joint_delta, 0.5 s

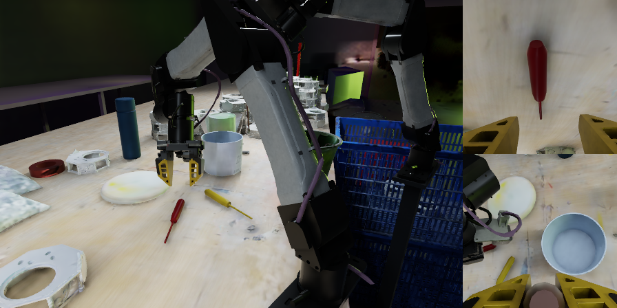R joints 46 114 121 -53 4 23, 372 63 281, 53 45 -72, 45 -87 -22, 17. L joints -8 122 98 -84 -14 38, 340 305 73, -26 28 -92, -74 -67 1, 42. Camera -124 629 342, 65 -68 -35, -72 -69 0

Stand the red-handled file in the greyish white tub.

R456529512551462463486 L505522449597496514500
